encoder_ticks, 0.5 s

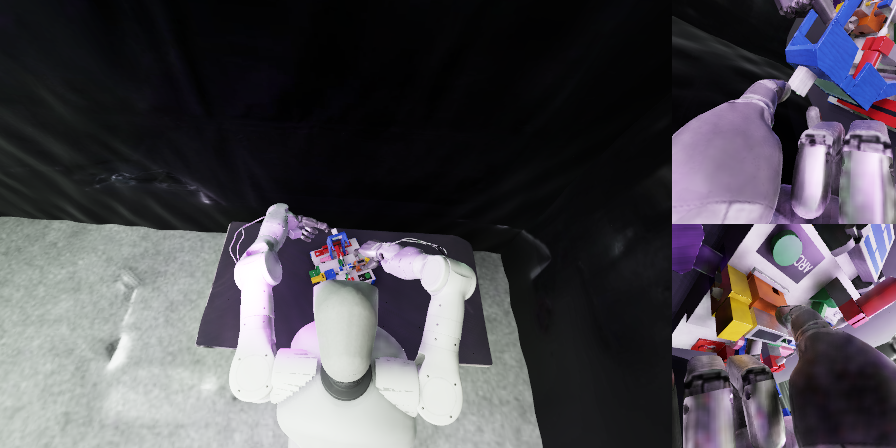R joints 115 -11 -68 79 -51 -24 11, 503 -53 93, -8 26 -96, -91 -40 -3, 27, tips -39 -77 199, -35 -109 197, -18 -75 99, 1 -78 91, 19 -87 80. L joints 101 -13 -67 32 57 44 -32, 601 100 182, -18 -96 -21, 28 15 -95, 29, tips -44 77 197, -42 114 197, -17 75 101, 3 76 93, 21 82 84. Camera -86 36 1324, 53 2 -85, 8 -100 2
3358,1924,1269,2945,1469,1780,2168,27,-39,-77,199,-35,-109,197,-18,-75,99,1,-78,91,19,-87,80,3195,1895,1288,2411,2698,2543,1682,29,-44,77,197,-42,114,197,-17,75,101,3,76,93,21,82,84

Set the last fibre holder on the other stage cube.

3402,1907,1269,2971,1472,1799,2178,29,-39,-77,199,-35,-109,197,-18,-75,99,1,-78,91,19,-87,80,3195,1895,1288,2411,2698,2543,1682,31,-44,77,197,-42,113,197,-17,75,101,3,76,93,21,82,84
